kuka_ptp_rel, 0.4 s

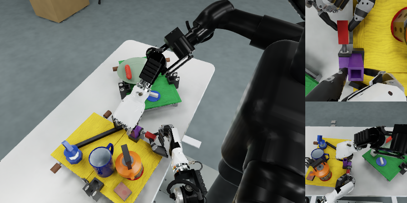R joints 92 -2 -10 67 -109 9 22, 375 95 71, 0 0 -100, 2 100 0, 23, tips -17 120 199, -18 162 214, -29 117 165, -49 121 160, -70 124 156. L joints 4 28 -35 -109 -110 -6 12, 308 73 37, 92 -3 -38, -3 -100 0, 17, tips 20 110 206, 22 159 209, 30 114 157, 51 119 153, 72 124 149. Camera 112 398 697, 33 -55 -77, -86 -51 0

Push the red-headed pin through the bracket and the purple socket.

R: PTP_REL {A1 -0.06, A2 -0.01, A3 0.09, A4 0.00, A5 -0.10, A6 0.06, A7 0.00}
R: GRIP(0.0)
L: PTP_REL {A1 -1.51, A2 -0.57, A3 -0.61, A4 1.14, A5 -1.08, A6 0.91, A7 -0.46}
L: GRIP(0.0)
